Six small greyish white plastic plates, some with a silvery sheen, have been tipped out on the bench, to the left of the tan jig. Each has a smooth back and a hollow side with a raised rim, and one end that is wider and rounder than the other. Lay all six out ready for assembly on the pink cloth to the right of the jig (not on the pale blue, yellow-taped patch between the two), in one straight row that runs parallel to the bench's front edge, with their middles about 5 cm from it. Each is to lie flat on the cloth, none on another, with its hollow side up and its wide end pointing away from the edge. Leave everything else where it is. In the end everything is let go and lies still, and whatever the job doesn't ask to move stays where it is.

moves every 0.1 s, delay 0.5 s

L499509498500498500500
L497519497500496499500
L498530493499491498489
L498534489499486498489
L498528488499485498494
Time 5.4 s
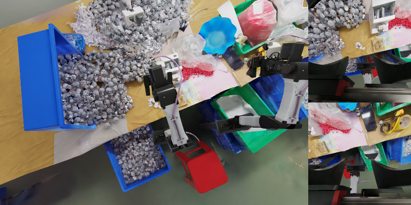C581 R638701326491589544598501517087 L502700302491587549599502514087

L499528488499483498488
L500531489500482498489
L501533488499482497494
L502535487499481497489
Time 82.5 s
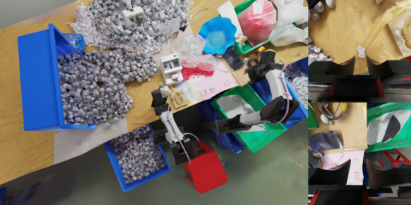C581 R660753333527595518539506408054 L502767293495589546596516479039

L499502497
hold
hold
hold
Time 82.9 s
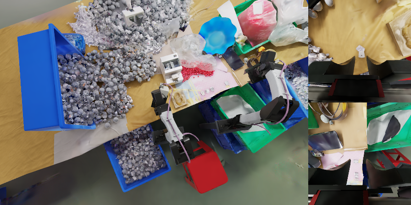C581 R660753333527595518539506408054 L502768292495589545597516480039

hold
hold
L500501501500501500500
L500503501499502499500
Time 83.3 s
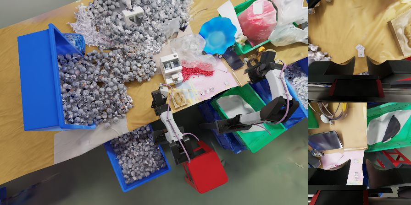C581 R660753333527595518539506408054 L502769291494590544597516481039

L500508501497502499500
L500512501496502498500
L501513502496502498500
L501511502497502498500
L502508502497503498500
L502508501497503498500
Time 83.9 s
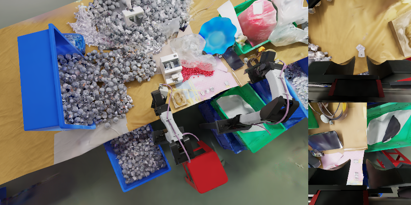C581 R660753333527595518539506408054 L501770291494590543597515482039

L501508502498503499500
L501508504498503499500
L502507502498503499500
L502505501498502499500
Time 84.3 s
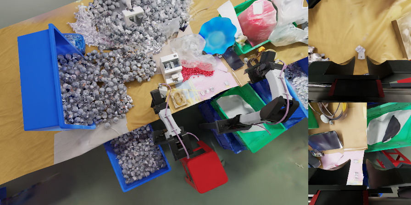C581 R660753333527595518539506408054 L501773292495592540597513482039

L502502502
L502501502
L502501502
L502501502
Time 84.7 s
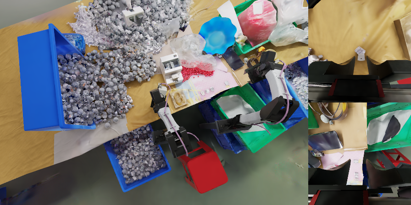C581 R660753333527595518539506408054 L501776292496593538597512481039

L502500502
L501499503
L501499503
L500498503
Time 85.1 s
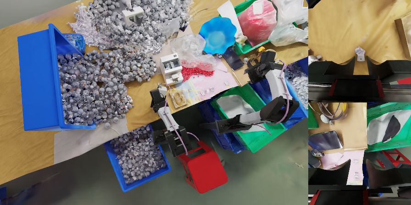C581 R660753333527595518539506408054 L501776292496593537598512481039

L500498502
L500498503
L500498502
L500498502
L500498502
L500498502
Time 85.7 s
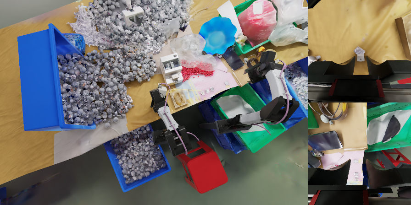C581 R660753333527595518539506408054 L501777292497593537597511480039

L500499502
hold
hold
hold
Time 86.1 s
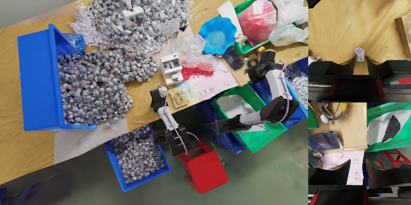C581 R660753333527595518539506408054 L501776292497593537597512480039

hold
L500500500501500500475
L500500500500500500475
L500500500500500500485
L500500500500500500491
L500500500500500500491
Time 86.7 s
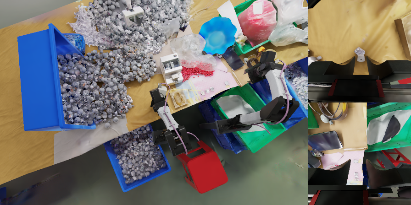C581 R660753333527595518539506408054 L501776292497593537597511480039

L500500500500500500491
hold
hold
R492498498502499501500
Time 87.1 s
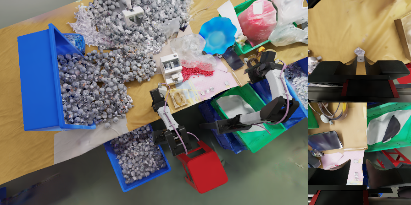C581 R660753333527595518539506408054 L501776292497593537597511480024

R484495497503498503500
R476492495508495508500 L500495500502500500490
R469491495512493512500 L500491500503500501490
R464490495515491516500 L500484500505500502490
R461490495515488519500 L500480499506500502490
R460490495515486520500 L501476499506501501490
R460490495514485520500 L503474500505502499490
R460489494514484521500 L509468504508507496490
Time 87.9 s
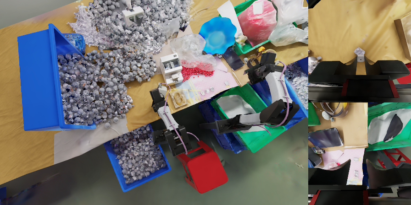C581 R655751331521594528541517411054 L501775293497592539597512480024

R461489494514484521500 L514464507511511493490
R461488494514483521496 L520462509514515490490
R460487494514482521500 L524463510516517488490
R460486494513481521500 L529464511517518487490
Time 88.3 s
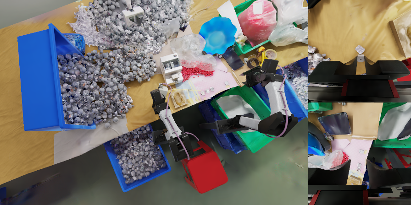C581 R644747329500589545546540421054 L502768292498590543597513479024

R460486493513481521500 L533465511517519486490
R460485492513480521500 L536466511517519486490
R460484491513480521500 L537467510517519486490
R461483491513479521500 L538468509516519485490
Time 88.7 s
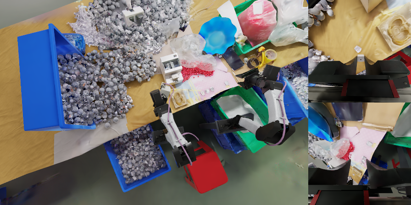C581 R636744328481581556547557433051 L507758294510585552595508469024

R461483490512479521500 L539468509516520485490
R460483489511478521500 L541468509516520485490
R460482487511478520500 L542468508517520485490
R458482486510477520500 L543467509518520485490
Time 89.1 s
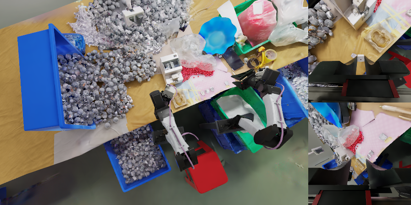C581 R626740327457567561545574450051 L516749297531573562589502454024

R458483484508476521500 L543469507516520485490
R459483484506476520500 L545473504514520484490
R460486483503476520500 L545476502512520483490
R461487482502475519500 L545481499509519482490
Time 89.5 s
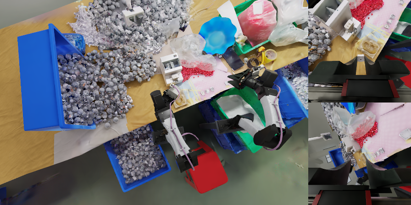C581 R615735327434546560538589474051 L528739302553554565577500437024

R462488481501475518500 L545488496505519482490
R462489480500475517500 L544492495503519482490
R463489479498475516500 L543495495501519482490
R464491479495474514500 L542498494498519483490
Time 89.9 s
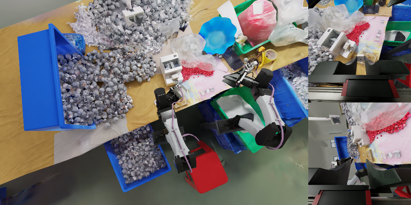C581 R605730326418527551528596494051 L538729308569535563565509424024

R467495480493475512500 L539502493494518484490
R477500483489481508500 L527509491489513488490
R480503485486485505500 L521513491487510490490
R481502488490488503500 L518510494491508492490
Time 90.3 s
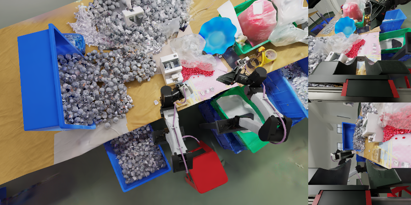C581 R593723324406507532513598517051 L551719312584511552549522416024

R480502490493489503500 L517510495492507493490
R483501493495491502500 L514512496490506494490
R485501496495494501500 L512512496491504496490
R487500497496496500500 L511512497491503497490
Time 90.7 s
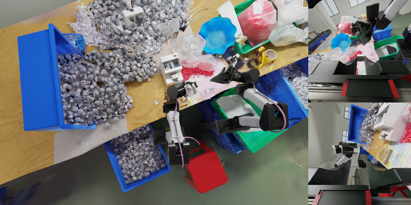C581 R583720320401495511498598521051 L562715313593497537536524410024

R488499499 L510509498493502497490
R489498501 L509508500495501498490
R489497502 L509507501495500498490
R489497502 L507505501496500498490
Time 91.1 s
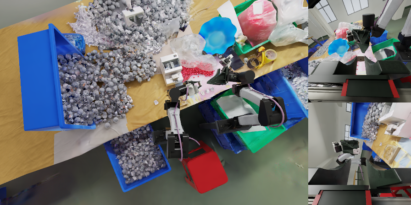C581 R579721317400494504495598518051 L566715314595493531532522408024

R492496503503500501500 L504504502497499498490
R494496503503500501500 L501504503496498498490
R495496503503500501500 L501504503496497499490
R495496503 L501504502496497499490
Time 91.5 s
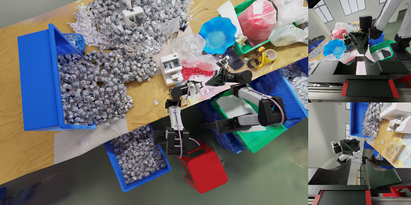C581 R576721316400494502495599513051 L569717313596492526527520406024

R495496503 L501503502497497499490
R495496503 L500501502498497499490
R496498503 L499502501
R498500502 L500502500
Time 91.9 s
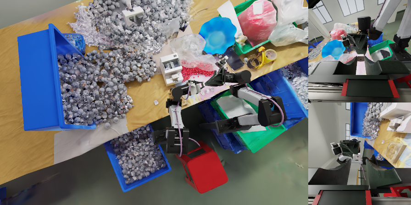C581 R576721316400494502495599513051 L570717313596492525527519406024

R499502502 L500502499
L500502498
L500502498
L500501498
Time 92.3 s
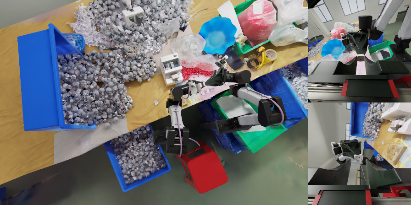C581 R575720316400493502494599516051 L570717314596491528529518406024

hold
hold
hold
hold
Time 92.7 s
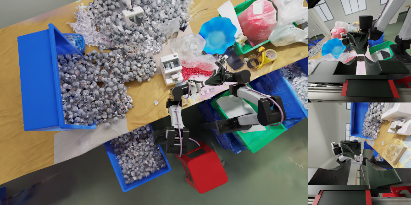C581 R575720316400494502494599516051 L570718314595491529530516406024

hold
R498499499502499499500
R496499499504498498500
R494499498504498498500
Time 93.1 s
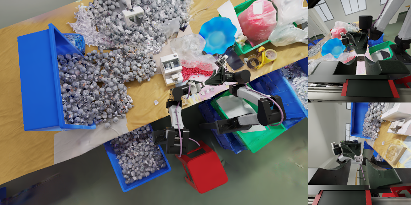C581 R575720316400493502494599516051 L570718314595491529530516406024

R494498496505499499500
R493497495504499500500
R495496496503500501500
R498495497
R500495499
R501496499
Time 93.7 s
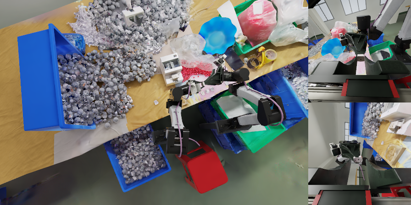C581 R573721317400496500496598517051 L570718314595491529530516406024

R501496498
R501497498
R501497498
R501497498
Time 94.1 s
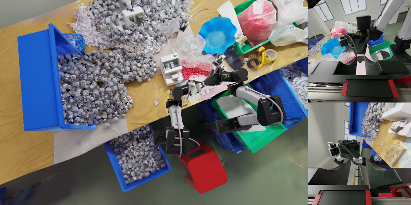C581 R571721316400495499495598519051 L570718314595491529530516406024

R501497498
R501498498
hold
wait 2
R500502500
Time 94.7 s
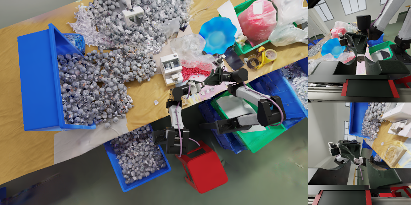C581 R571720316400495499495598520051 L570718314595491529530516406024

R500502500
R500502500
R500502500
R500502500
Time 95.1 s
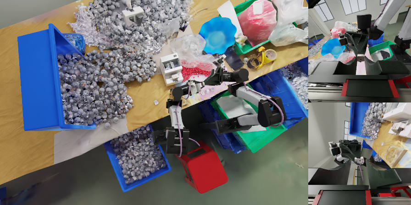C581 R571720316400495499495598520051 L570718314595491529530516406024

hold
R500502500499500499471
R500502500499500499471
R500501500500500500483
R500499500501500500491
R500499500501500500491
R500499500501500500491
hold
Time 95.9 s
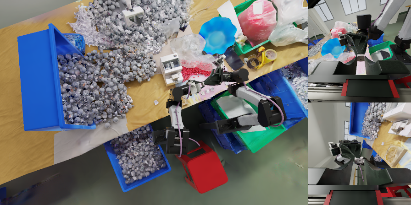C581 R571721316400495500495598519031 L570717313595491529530516406024

hold
hold
hold
L500501501500500500527
L500501501500500500527
L500501501500500500518
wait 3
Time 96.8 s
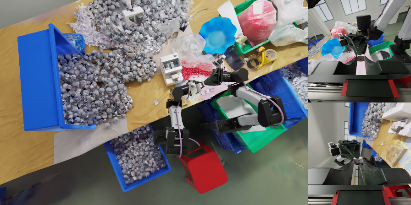C581 R571721316400495500495598519031 L570717313595491529530516406031

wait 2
R507501502 L493500498
R513502504 L487501496
R521505506503502499490 L479505493496497501500
R528510507506505497490 L472509492491494502500
R530514505512508494490 L471507490488490503500
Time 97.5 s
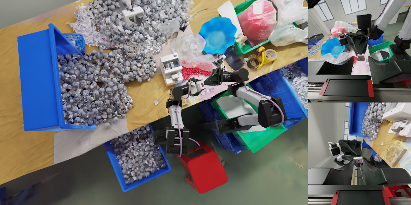C581 R571720316400495500495598520031 L570718314595492529530516406050

R529515502518509491490 L472504491489488504500
R527514500525509489490 L473503494492486506500
R525515502530508487490 L471503499494484507500
R524516506532507485490 L470500503495483509500
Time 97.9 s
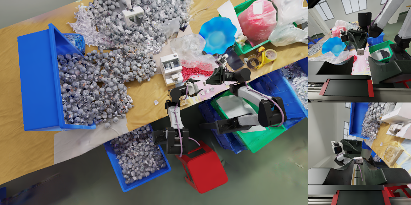C581 R576721319400496504497598522031 L565720312594494532533510406050

R523515510533507484490 L469496507496482510500
R523511514535505482490 L468494508497482511500
R522509515534504480490 L467497508496482511500
R522510516533502479490 L467499508494482511500
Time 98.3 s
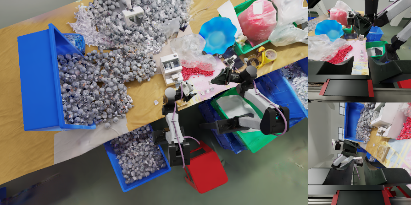C581 R585725318401507514511595528031 L557727306590507543544485411050

R522511516532501478490 L467501507493483512500
R522512516530499477490 L467501507492483512500
R522512516528497476490 L466502506492483512500
R521512516526495476490 L466504506490482511500
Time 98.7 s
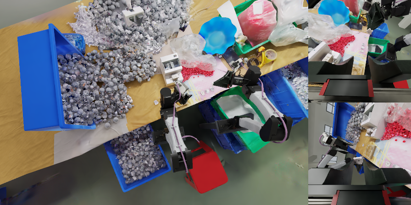C581 R593732319406523524531583547031 L548732304579524557562472426050

R521513516524494476490 L465506505488482510500
R521514515521492476490 L465507505487482510500
R520516515519491476490 L465508504487482510500
R519517515517489476490 L466508503486481510500
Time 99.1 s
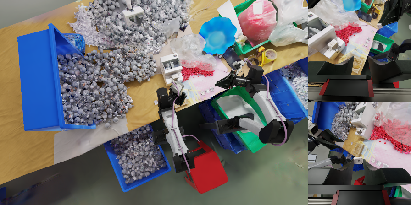C581 R599736320412538529547562563031 L539736303566541563575466443050

R519519513515488477490 L466509502485481509500
R517519512513486477490 L465509502484480509500
R515519511512484478490 L465509502484480509500
R515518511511482479490 L465510501484480509500
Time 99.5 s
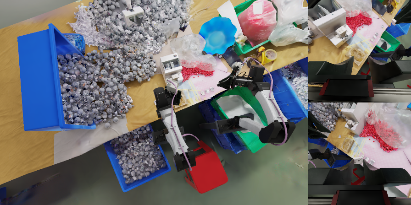C581 R605740322421553531554537576031 L531741302552558563585463463050

R515518510510481479490 L465510501484480509500
R514518510509480480490 L465511500484480508500
R513518510508479481490 L466511500484480508500
R512519510506478483490 L466512500483479509500
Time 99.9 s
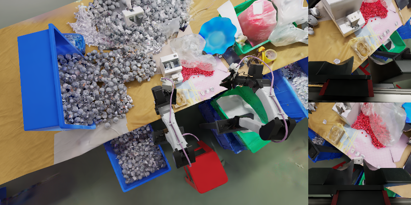C581 R610745324430566528551518584031 L524746301539572558592464483050

R512519509505477483490 L467512500483479509500
R511519508504476485490 L467513499483479509500
R511519508504475486490 L467513499483479509500
R510520508502474487490 L468515499483479509500
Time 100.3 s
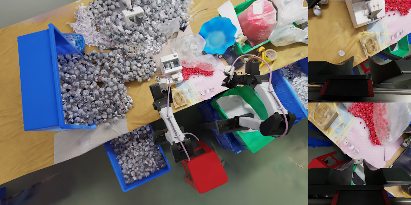C581 R614751325441578520536503593031 L516752299525585547595469506050

R509520507501474488490 L469516499483480510500
R508520507501473489490 L471519498483480509500
R508520506500473490490 L473521499483480510500
R507521505499474492490 L479524500489485508500
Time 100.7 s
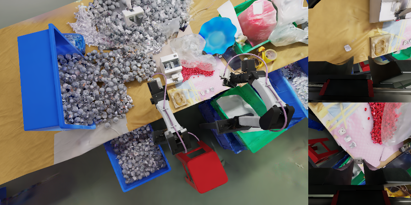C581 R618757326452587510513496599031 L510759298512594531594479528050

R506520505498476494490 L484524502495489507500
R504517504498481496490 L488518502499493505500
R501518504499486498490 L493515495497496503500
R499518503499490499490 L495512494497497502500
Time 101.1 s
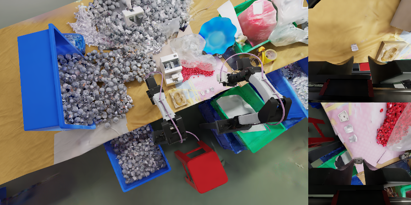C581 R621762327462593498487497599031 L504768296503599512588492546050

R498519502499493499490 L495509496498497502500
R498519500498496500490 L495508496498498502500
R498519497497497500490 L495506496498498502500
R498519494496498500490 L496504496498498502500
